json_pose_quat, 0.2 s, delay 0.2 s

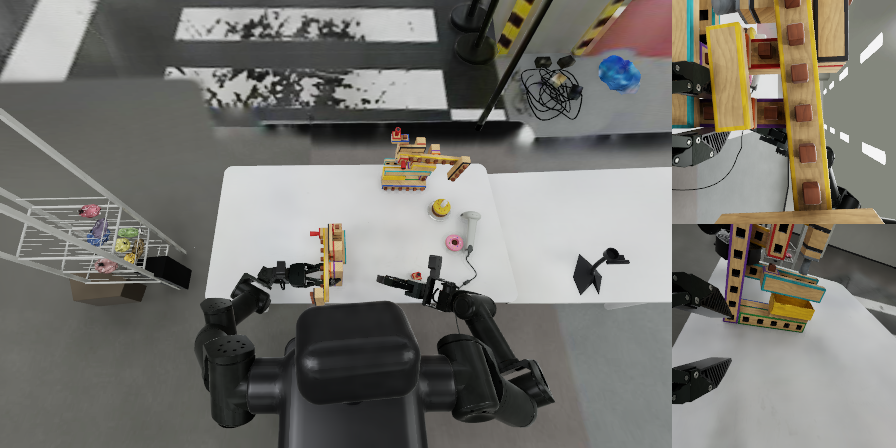R 318 -151 88, 40 73 -56, 12 -65 -75, 48. L 325 19 141, 1 -100 0, -100 -1 -1, 31. Camera 47 22 1337, 37 0 -93, -2 -100 -1
{"right": {"position": [0.318, -0.151, 0.088], "rotation": [0.418, -0.883, 0.031, -0.211], "gripper": 0.048}, "left": {"position": [0.325, 0.019, 0.141], "rotation": [0.497, 0.498, -0.500, 0.504], "gripper": 0.031}}

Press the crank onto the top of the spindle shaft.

{"right": {"position": [0.304, -0.206, 0.084], "rotation": [0.294, -0.929, -0.024, -0.224], "gripper": 0.050}, "left": {"rotation": [0.497, 0.499, -0.499, 0.505], "gripper": 0.000}}
